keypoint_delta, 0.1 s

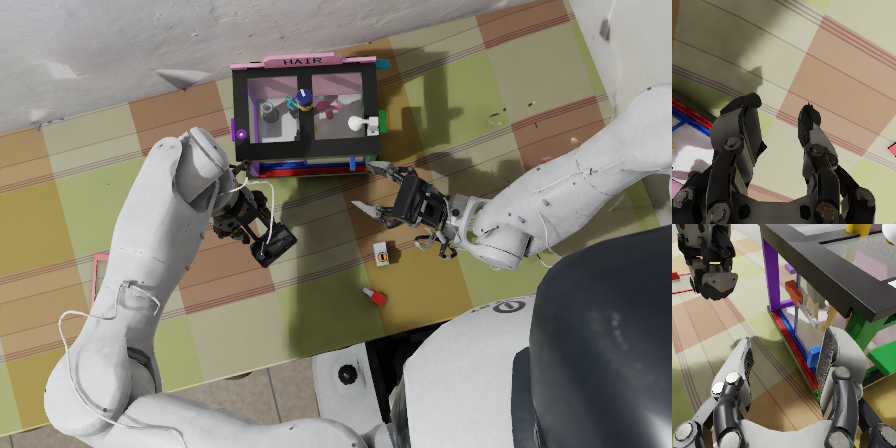R 38 1039 155, -93 14 35, 36 0 93, 60. L -149 1078 84, 26 92 -28, -75 2 -66, 31. Camera 1185, -1 100 8, 100 1 0

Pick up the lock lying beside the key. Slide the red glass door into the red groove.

R500500500501500504498500496 L489504502458493482473507476
